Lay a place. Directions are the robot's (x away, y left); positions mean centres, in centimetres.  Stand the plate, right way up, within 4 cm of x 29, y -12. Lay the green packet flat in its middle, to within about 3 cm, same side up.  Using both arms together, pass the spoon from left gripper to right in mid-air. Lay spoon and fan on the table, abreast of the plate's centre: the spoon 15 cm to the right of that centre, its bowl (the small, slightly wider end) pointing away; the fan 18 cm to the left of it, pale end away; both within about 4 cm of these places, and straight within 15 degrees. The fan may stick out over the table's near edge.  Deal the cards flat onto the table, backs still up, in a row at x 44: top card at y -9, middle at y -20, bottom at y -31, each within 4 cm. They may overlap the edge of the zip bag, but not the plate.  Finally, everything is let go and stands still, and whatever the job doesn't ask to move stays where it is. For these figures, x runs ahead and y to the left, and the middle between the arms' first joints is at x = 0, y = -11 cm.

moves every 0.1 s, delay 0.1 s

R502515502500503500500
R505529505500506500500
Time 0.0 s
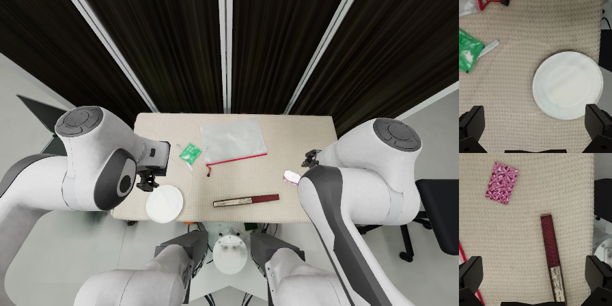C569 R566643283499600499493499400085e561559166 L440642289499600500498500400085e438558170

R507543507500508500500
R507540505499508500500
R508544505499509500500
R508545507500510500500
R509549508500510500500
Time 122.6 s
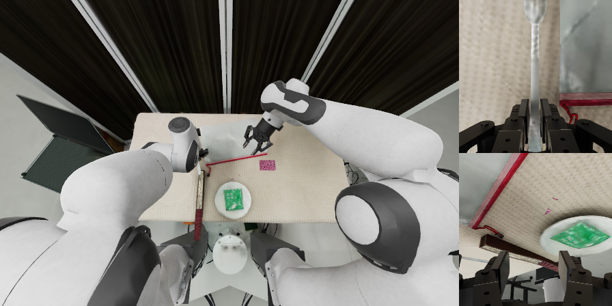C569 R523679324451573452570500429042e571570254 L464699320500600500599500514010e452557236

L535485487500522501490
L527486490501518501490
L532485491501520501490
L535484491501522501490
L527487493501518501490
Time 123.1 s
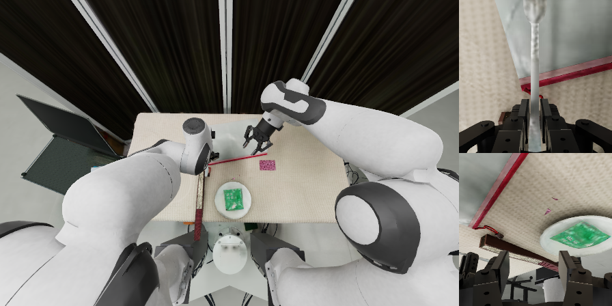C569 R523679324451573452570500429042e571570254 L475696318501600499600499492010e453556233

L531486493501520501490
L534485492501522501490
L526487493501518501490
L531486493501520501490
L534485493501522501490
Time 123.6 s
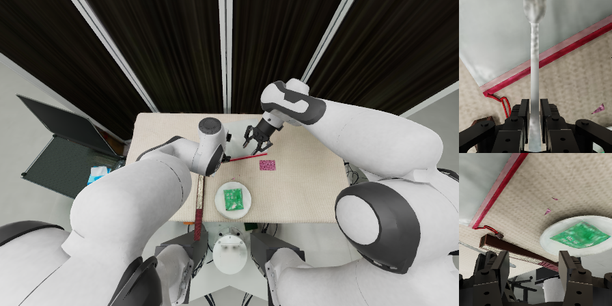C569 R523679324451573452570500429042e571570254 L488693316501600499595499468010e454556232

L526487494501518501490
L528487494501518502490
L526488494501518502490
L525488495501518502490
L517491497501513502490
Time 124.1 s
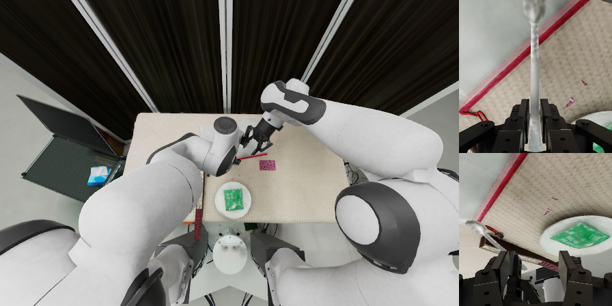C569 R523679324451573452570500429042e571570254 L501689313502600499584498446010e456556231

L514492498501511502490
L511494498502510502490
L511495499502510502490
L510496498501509502490
L509496498501508503490
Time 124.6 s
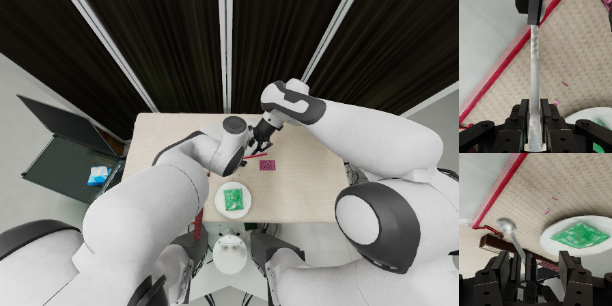C569 R523679324451573452570500429042e571570254 L507687312502600499577498436010e457556230

L508497499501508503490
L508497500502507502490
L508498500502507502490
L506498500502506502490
L503499501501504503490
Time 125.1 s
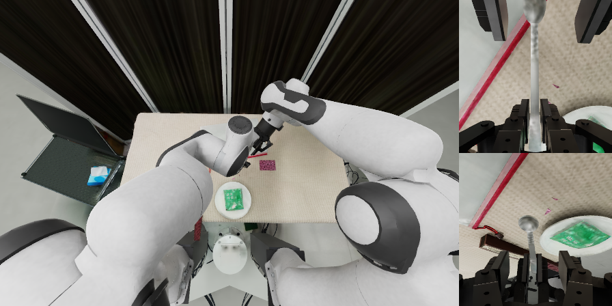C569 R523679324451573452570500429042e571570254 L510686312502600499572498431010e458556230

L501499501501503503490
L499500501501502503490
L499500501502502502490
L498500501502501502490
L498500501502501502490
L498500501502501502490
L498500501502501502490
L498500501502501502490
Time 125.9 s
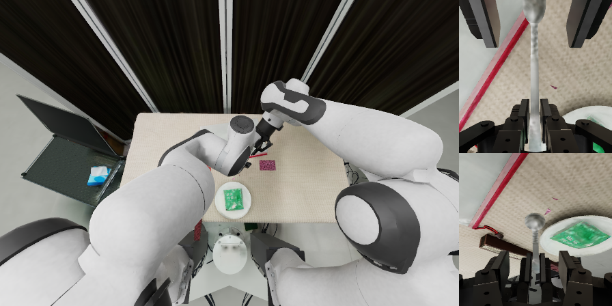C569 R523679324451573452570500429042e571570254 L511686312502600498571498429010e458557230

hold
hold
hold
hold
hold
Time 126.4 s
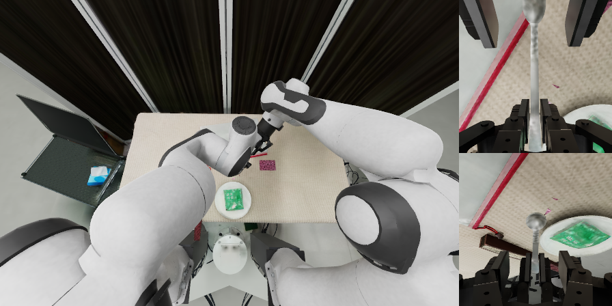C569 R523679324451573452570500429042e571570254 L511686312500600500570500428010e458557230

hold
hold
hold
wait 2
R497506497
R494511495500501500500
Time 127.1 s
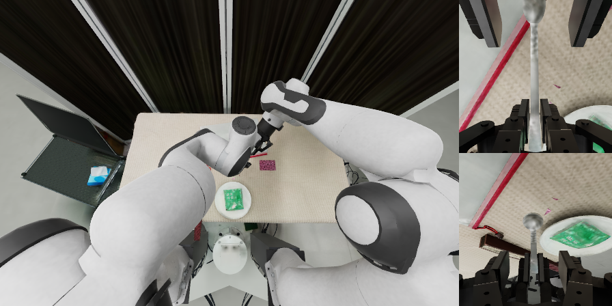C569 R523679324451573452570500429042e571570254 L511686312500600500570500429010e459557230

R493514494
R493516494
R493517496501503500500
R493517498501503500500
R493517498501504500500
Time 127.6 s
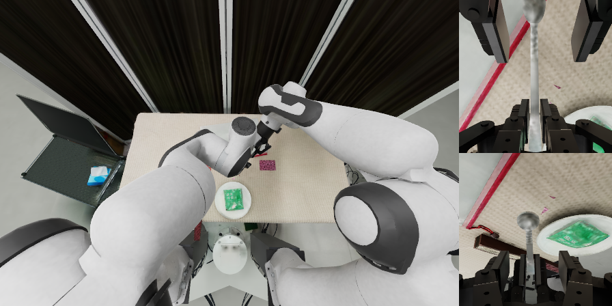C569 R522681321452572450571499429042e571570254 L511686312500600500570500429010e459557230

R492517499501504500500
R492514501501504500500
R492513501501504501500
R493512502501504501500
R494511503502504501500
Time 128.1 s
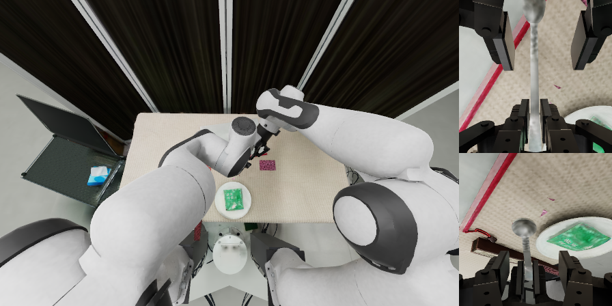C569 R520684320452572451570498429042e570570254 L511686312500600500570500429010e459557230

R494510503502503501500
R494509503501503501500
R494508503501503501500
R495508504501503501500
R495508504501503501500
R495508504501503501500
R495508504501503501500
R495508504501503501500
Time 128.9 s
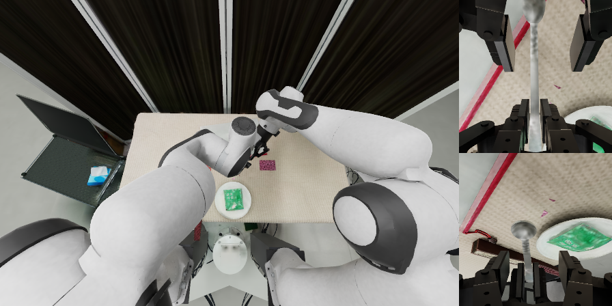C569 R520684320451573451570499428042e570570254 L511686312500600500570500429010e458557230

R496508503501503501477
R497506501501502500477
R498503500501501500461
R498501500501500500471
R498500501501500500480
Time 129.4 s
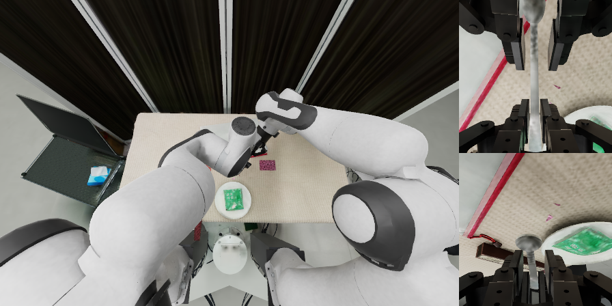C569 R519687321450573453568499427010e570570255 L511686312500600500570500429010e458557230

R499499500500500500490
R499499500500500500492
R499499500500500500492
R499499500500500500492 L500500500500500500514
L500500500500500500505
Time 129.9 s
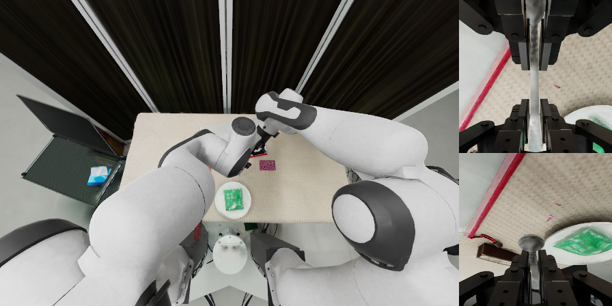C569 R519687321450573453568499427008e570570255 L511686312500600500570500429010e458556230

L500500500500500500520
L500500500500500500512
L499493499500500500520
L498486498500500500512
R507503490500493500492 L492473496500500500509
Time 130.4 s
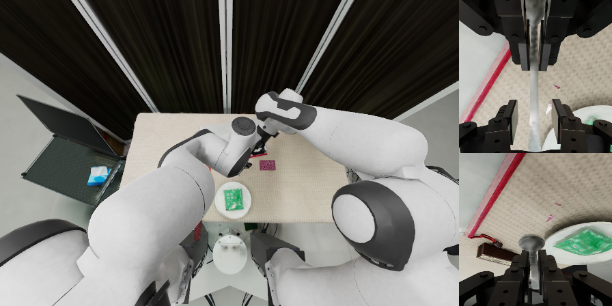C569 R519687321450573453568499427008e570570255 L511685312501600501570500429036e457556229

R514508480500486500492 L486463493
R515508479500486500492 L485467492
R519509474499483500493 L473472493498500501506
R522508473499481500493 L462479494498500502506
R524509471499480499493 L452484495498501502500
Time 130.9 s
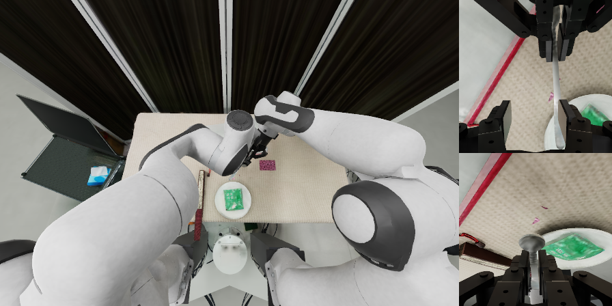C569 R522689315456573447578501437008e570570255 L506674312501600502570501429045e450553223

R525509470499480499493 L447488496497502502506
R525509470499480499493 L446489496497503501506
R526508470499479499493 L446490496498503501500
R522505476499483499493 L458492495498503500500
R521504476499483499493 L459492495498503500507
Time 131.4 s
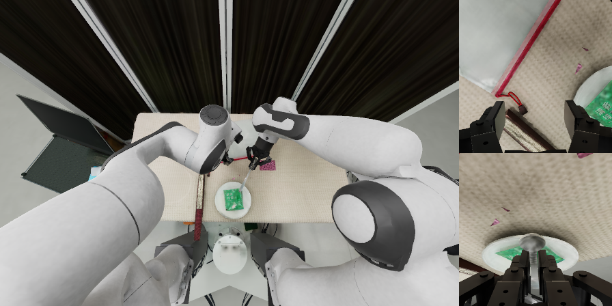C569 R528694307467573440588501453008e570570255 L490671313500600502570501429051e442551219

R522503475499482499493 L457492495498504500507
R524504472499481499493 L452492497498504501505
R521502476499484499493 L459492497498503501500
R522501475499483499493 L458492497498503501507
R524501474500482499493 L457491497498504501507
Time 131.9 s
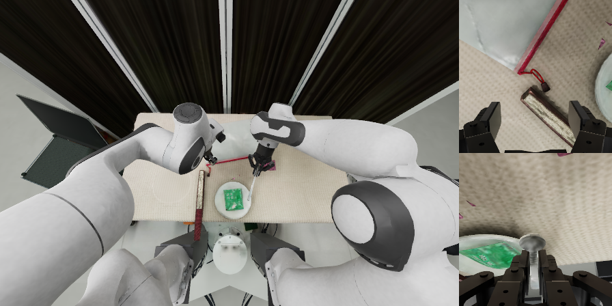C569 R534698299479573435595501470008e570570255 L474669313500600502569501428060e435551214

R526501471500480498493 L452491497498504501500
R522499475500484498493 L460492497498503500500
R521503475500485498493 L458491497498503500506
R521507476501485499493 L457491497498503500506
R522512474501484499493 L452491498498504500500
